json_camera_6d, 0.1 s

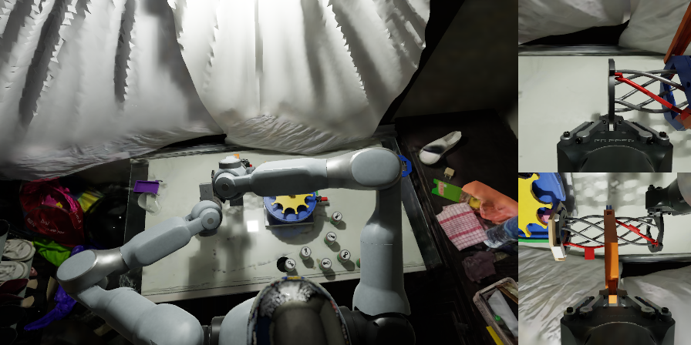R -81 -42 1081, -5 -23 97, -100 7 -3, 12. L -173 76 1216, -4 -20 98, 100 -9 3, 7. Camera 1230, 0 -46 -89
{"right": {"position": [-0.081, -0.042, 1.081], "rotation": [0.059, 0.971, 0.232, -0.997, 0.069, -0.035], "gripper": 0.012}, "left": {"position": [-0.173, 0.076, 1.216], "rotation": [-0.084, -0.976, -0.202, 0.996, -0.091, 0.025], "gripper": 0.007}}

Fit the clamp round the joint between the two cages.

{"right": {"position": [-0.081, -0.037, 1.089], "rotation": [0.066, 0.971, 0.228, -0.996, 0.076, -0.036], "gripper": 0.000}, "left": {"position": [-0.171, 0.076, 1.215], "rotation": [-0.085, -0.976, -0.202, 0.996, -0.090, 0.018], "gripper": 0.000}}
